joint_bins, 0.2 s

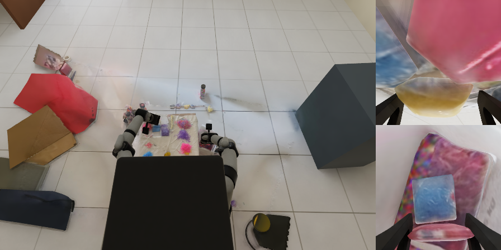R joints -58 13 -102 -41 122 13 17, 519 -179 102, 41 -2 -91, -6 -100 0, 51. L joints -53 24 -46 -56 -125 -50 3, 607 205 242, 44 -12 -89, 30 95 2, 69. Camera -154 -15 1420, 52 -1 -85, -1 -100 1

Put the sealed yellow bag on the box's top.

128 128 128 128 128 128 128 113 128 128 128 129 127 128 129 197
